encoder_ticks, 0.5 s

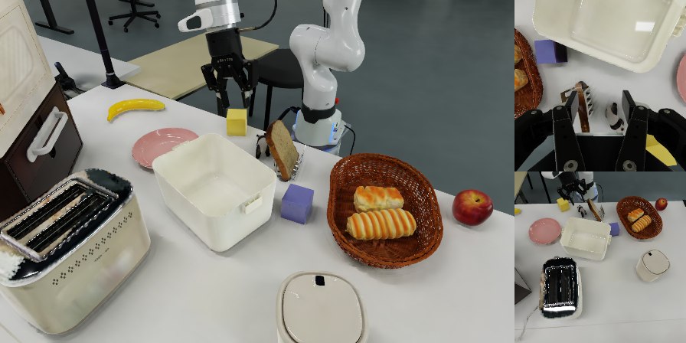R joints -8 -24 -1 -135 19 115 -24, 448 -5 219, 11 28 -95, 15 -95 -27, 56. Camera 1011 460 626, -62 -44 -65, -58 81 0
1957,1780,2033,514,2259,3357,1771,56

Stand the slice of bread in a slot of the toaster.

1987,1643,1976,312,2358,3415,1639,56
